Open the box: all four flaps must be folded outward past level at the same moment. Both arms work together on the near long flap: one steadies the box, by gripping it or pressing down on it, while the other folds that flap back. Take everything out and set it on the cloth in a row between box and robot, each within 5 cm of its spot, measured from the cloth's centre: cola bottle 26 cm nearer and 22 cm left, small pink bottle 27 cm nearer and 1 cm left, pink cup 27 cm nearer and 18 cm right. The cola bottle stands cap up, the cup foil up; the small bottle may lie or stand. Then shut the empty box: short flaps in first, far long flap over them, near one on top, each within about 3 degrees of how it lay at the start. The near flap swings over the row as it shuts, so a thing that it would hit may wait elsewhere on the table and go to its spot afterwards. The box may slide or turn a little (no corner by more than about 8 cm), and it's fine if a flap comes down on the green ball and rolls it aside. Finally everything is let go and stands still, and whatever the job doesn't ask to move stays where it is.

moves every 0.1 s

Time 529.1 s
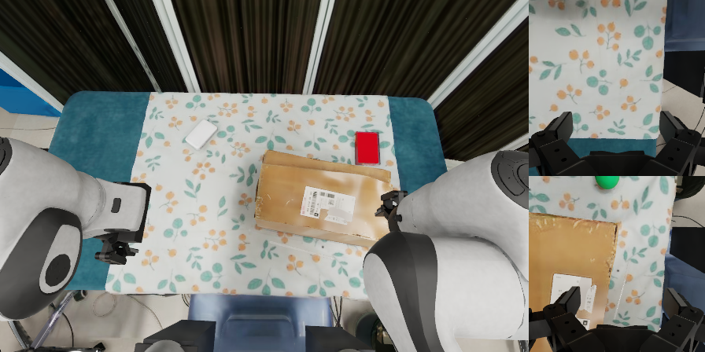C569 R561641270501600499498499400085e557553155 L435641273501600499498499400085e432554157

R502504522498502502500 L513503509498491494500
R503508544497503505500 L527506519496482487500
R505512561495504506500 L534508526494480484500
R505511558495503506500 L533508526494480486500
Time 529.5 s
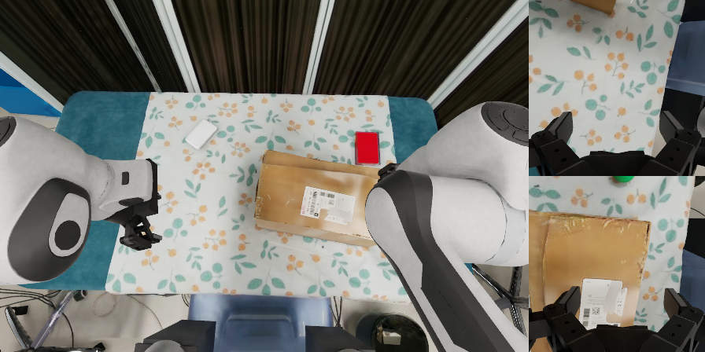C569 R563645287495600494493494400085e558547175 L445643281519598496522491403085e432550167

R503505553496503506500 L532506523493480486500
R504505553496504506500 L532506523492480486500
R504512553495504506500 L532507524490480486500
R502517552495503507500 L533506525489481486500
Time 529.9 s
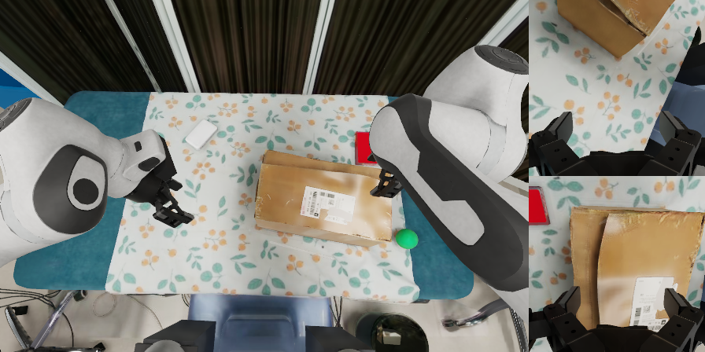C569 R564649308486598489488488401085e560548202 L459646290540591492547473416085e432547182

R501522547495503507500 L533506524488482486500
R502526545494503508500 L531506524487482486500
R501532542494503508500 L531506524486483487500
R500535543494502508500 L533505524485484487500
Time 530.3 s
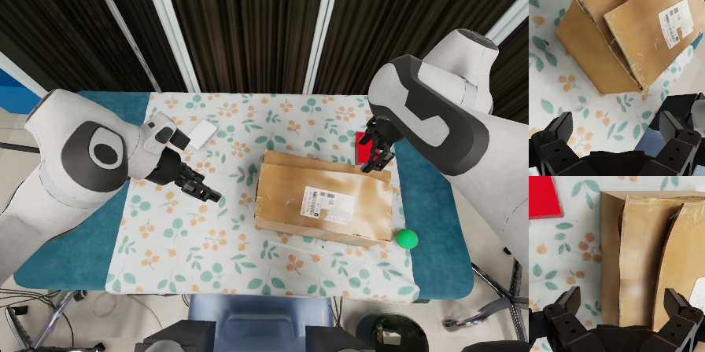C569 R564662326475595482485478403085e562556225 L472649299560580489559447438085e433546198

R500519525496501505500 L533506524484485487500
R499503509 L532506524484485487500
R499492497 L531506524483486487500
R499496497 L532505524482486487500
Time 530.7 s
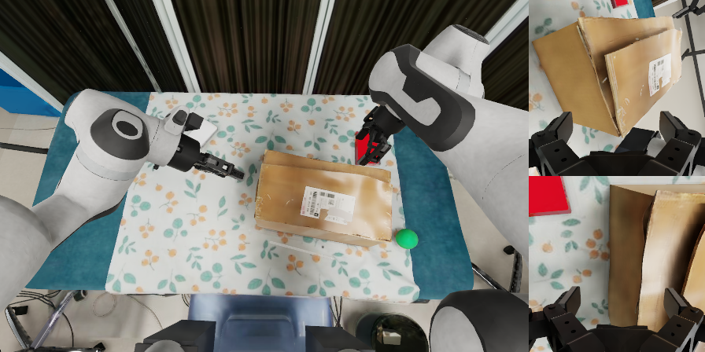C569 R564664330472594480486475404085e563560232 L485651308576563486557424468085e434549214

R500503500 L532506524481488488500
R500502502 L531506524480489488500
R500498501 L519503515488494493500
R500498499 L505501507497498498500
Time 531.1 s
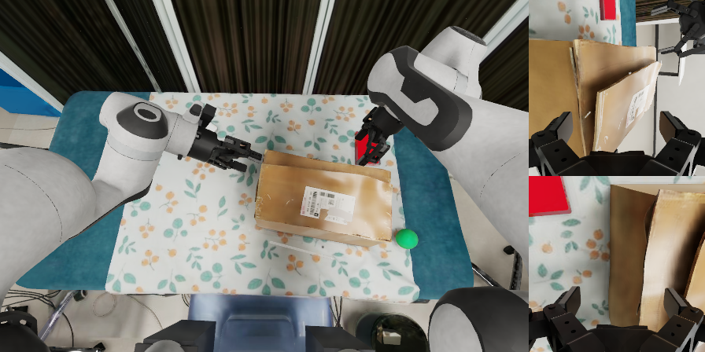C569 R564665330472594480486475404085e563561233 L495654316585550484549413492085e436554227

L498497499
L499498498
hold
hold
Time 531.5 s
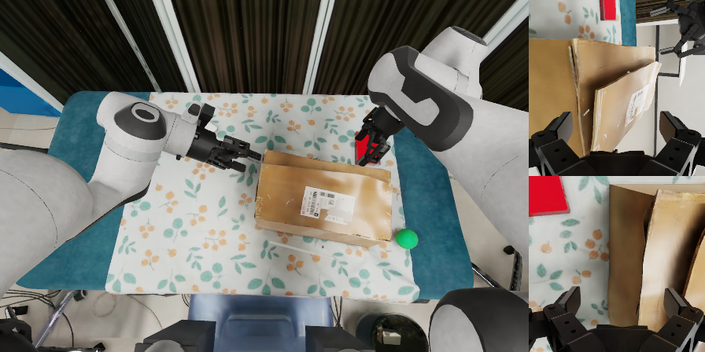C569 R564665330472594480486475404085e563561233 L495653315585550484549413492085e436554226

hold
hold
R501511500 L510503500
R501523500 L520505499
R501528501 L528506498
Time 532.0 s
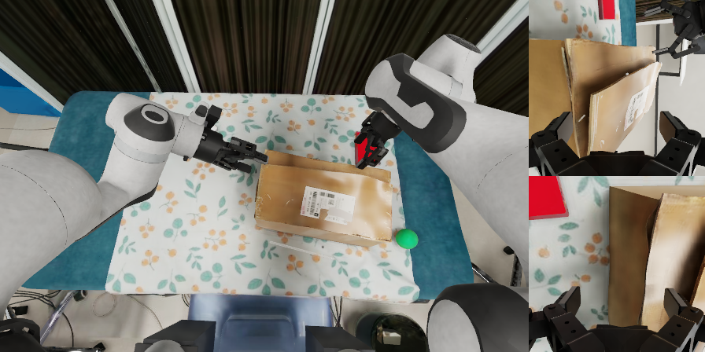C569 R565670329472594480486475404085e563561234 L500655315585550484549413491085e437554227

R500523502 L526504498
R500509502 L521499497
R501506503 L520497496
R501505503 L512480489
